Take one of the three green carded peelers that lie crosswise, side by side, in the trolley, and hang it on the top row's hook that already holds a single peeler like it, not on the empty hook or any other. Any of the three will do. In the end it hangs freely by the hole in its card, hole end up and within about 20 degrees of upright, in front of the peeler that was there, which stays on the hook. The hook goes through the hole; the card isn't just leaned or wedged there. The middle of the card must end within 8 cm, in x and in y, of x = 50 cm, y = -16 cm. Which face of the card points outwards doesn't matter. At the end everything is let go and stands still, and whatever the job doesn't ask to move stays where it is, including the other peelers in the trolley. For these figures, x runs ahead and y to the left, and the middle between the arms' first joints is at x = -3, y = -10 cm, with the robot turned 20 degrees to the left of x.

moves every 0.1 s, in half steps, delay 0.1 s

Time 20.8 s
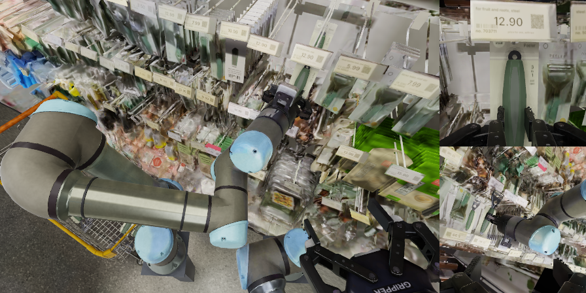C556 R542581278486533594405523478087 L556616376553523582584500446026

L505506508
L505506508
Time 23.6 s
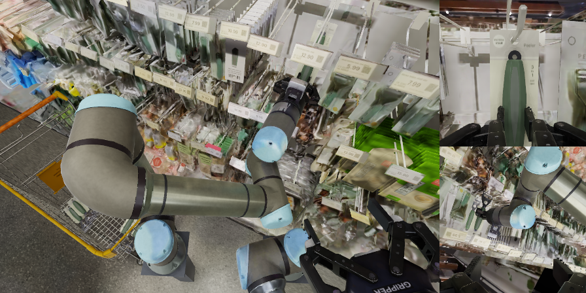C556 R542581278486533593405523478087 L567619395548508588588500452026

L502502506
L500500506502498500490
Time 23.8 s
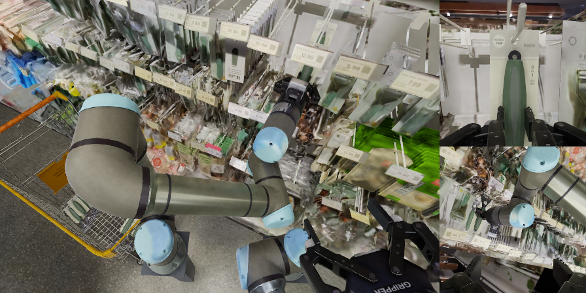C556 R542581278486533593405523478087 L567619395547506588588500452026

L500500506
L502500506502498498490
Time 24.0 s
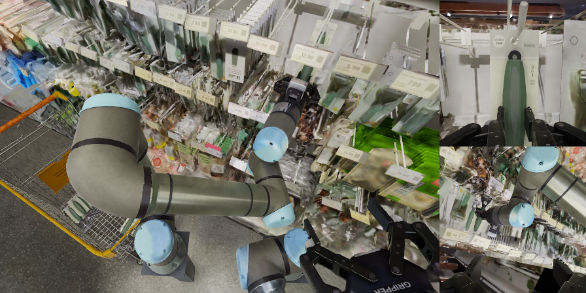C556 R542581278486533593405523478087 L567619396547506588588500453026

L502500506502498498490
L502500506
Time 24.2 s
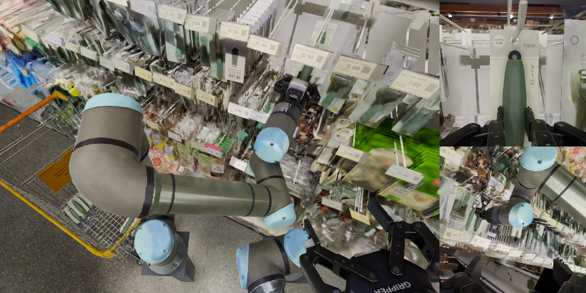C556 R542581278486533593405523478087 L567619396547505588588500453026

L500500506504498500490
L500500506
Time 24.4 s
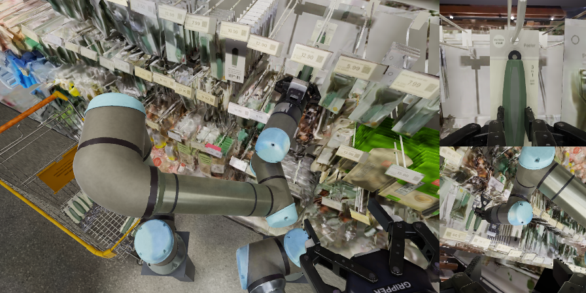C556 R542581278486533593405523478087 L568619396546504589589500454026

L502500506502498498490
L502500504
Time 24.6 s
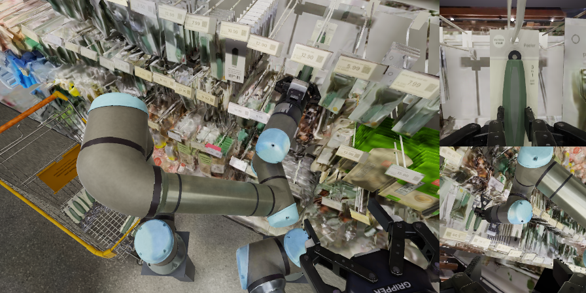C556 R542581278486533593405523478087 L568619397546503589589501454026

hold
hold
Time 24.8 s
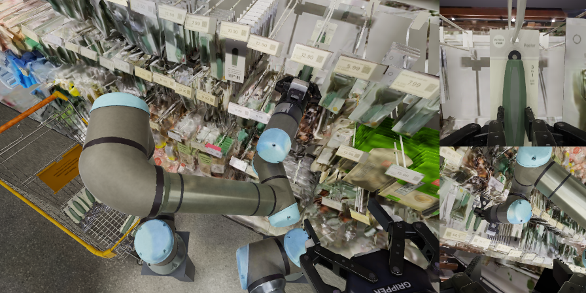C556 R542581278486533593405523478087 L568619397545503589589500455026

hold
hold
L498500500502500500529
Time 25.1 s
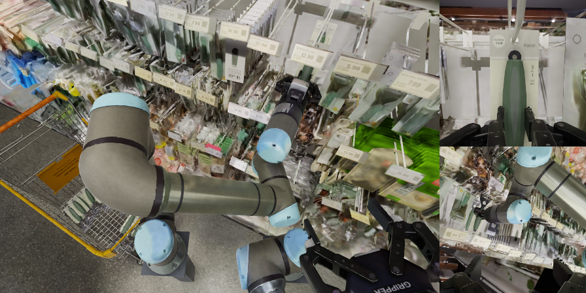C556 R542581278486533593405523478087 L568619397545503589589500455026

L498500500502500500529
L500500500500500500529
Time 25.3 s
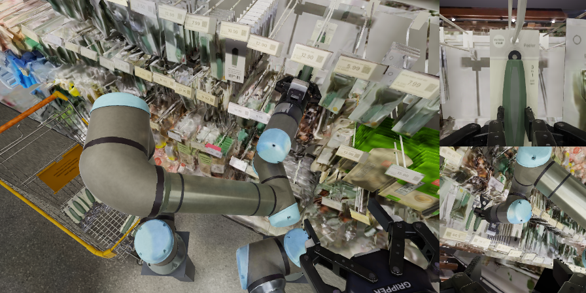C556 R542581278486533593405523478087 L568619397545502589589500455030

L500502502500500500520
L500500500500500500508
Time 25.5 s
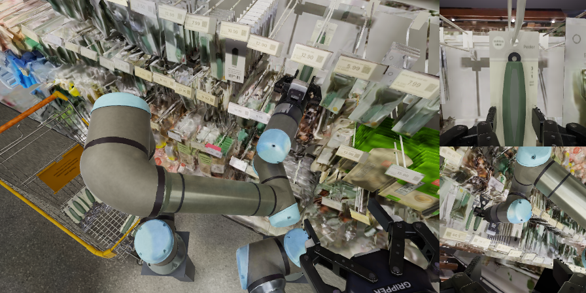C556 R542581278486533593405523478087 L568619397545503589589500455051

hold
hold
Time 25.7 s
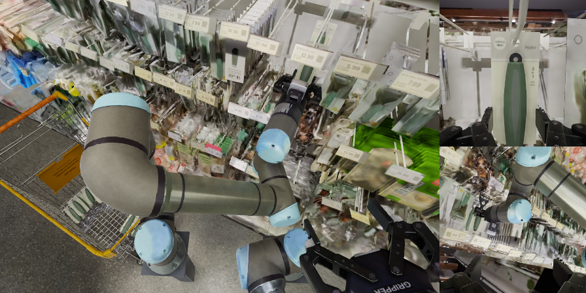C556 R542581278486533593405523478087 L568619397545502589589500455055

hold
hold
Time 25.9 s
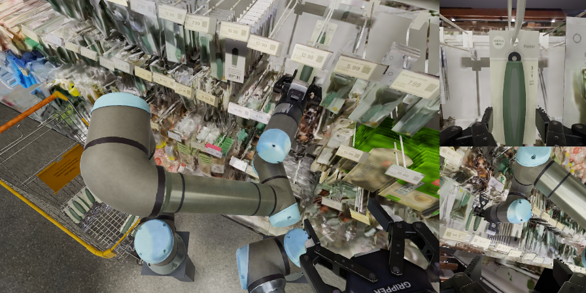C556 R542581278486533593405523478087 L568619397545503589589500455055

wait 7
L495498482
L479496439
L456494391
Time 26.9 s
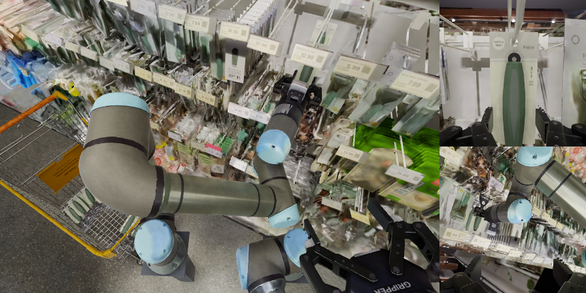C556 R542581278486533593405523478087 L567619395545503589589500455055

L438496368
L433498385
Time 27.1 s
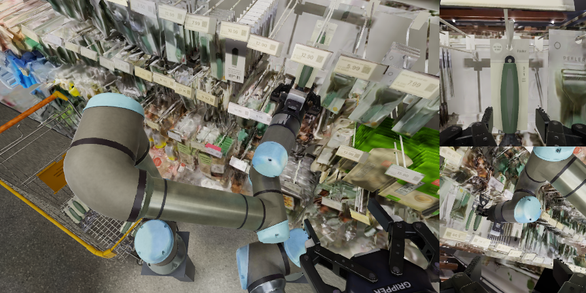C556 R542581278486533593405523478087 L563619385545503589589500455055

L448500424
L473500466
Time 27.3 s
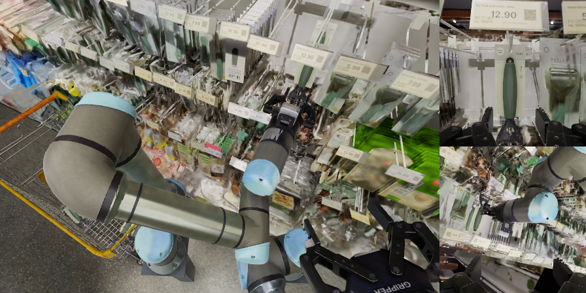C556 R542581278486533593405523478087 L557618374545502589589500455055

L493500492
hold
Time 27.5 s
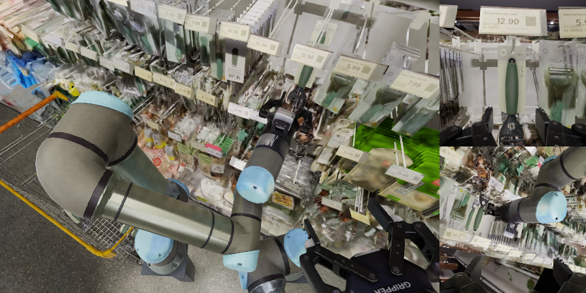C556 R542581278486533593405523478087 L555618372545502589589500455055

hold
hold
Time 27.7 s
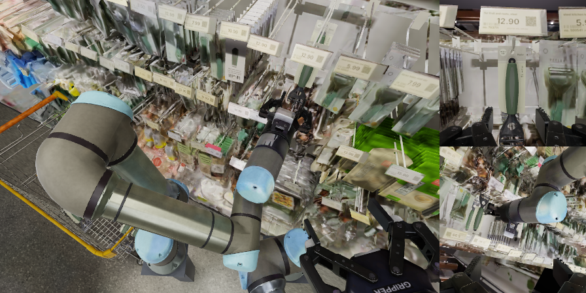C556 R542581278486533593405523478087 L555618372545502589589500455055

hold
hold
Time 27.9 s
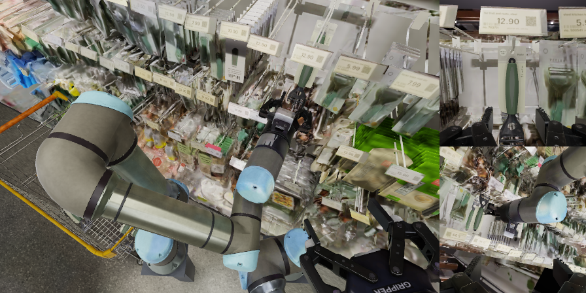C556 R542581278486533593405523478087 L555618372545502589589500455055

hold
hold
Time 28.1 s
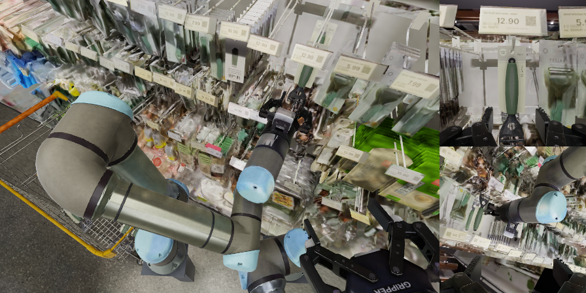C556 R542581278486533593405523478087 L555618372545502589589500455055

hold
hold
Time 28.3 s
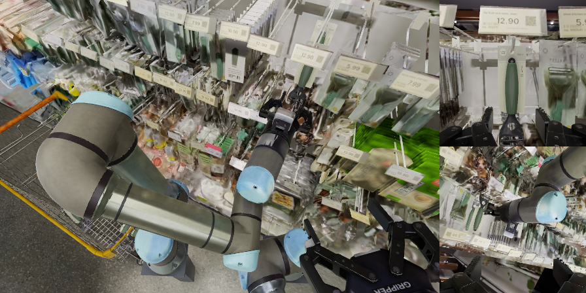C556 R542581278486533593405523478087 L555618372545503589589500455055

hold
hold
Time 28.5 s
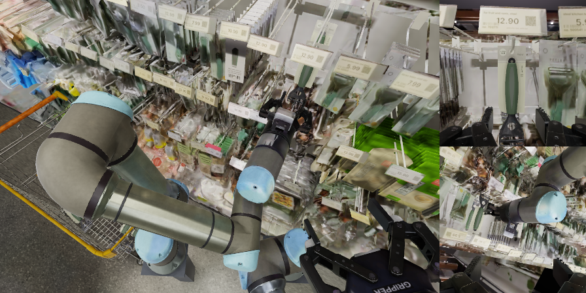C556 R542581278486533593405523478087 L555618372545503589589500455055

hold
hold
